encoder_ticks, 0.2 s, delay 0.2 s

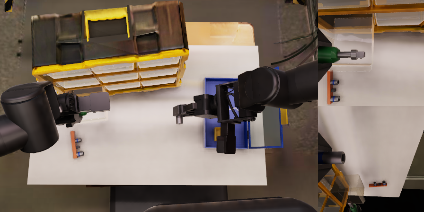R joints -94 -27 148 -107 23 1 -11, 297 -15 171, -1 71 -71, 0 71 71, 19. L joints -54 69 -93 -126 11 62 -32, 302 296 148, 8 1 -100, -99 -12 -8, 24. Camera 164 49 975, 18 0 -98, -1 -100 0
978,1736,3737,834,2310,2060,1927,19,1435,2831,991,613,2179,2751,1682,24

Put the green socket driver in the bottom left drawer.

978,1736,3737,834,2310,2060,1927,0,1433,2830,991,615,2177,2751,1681,0
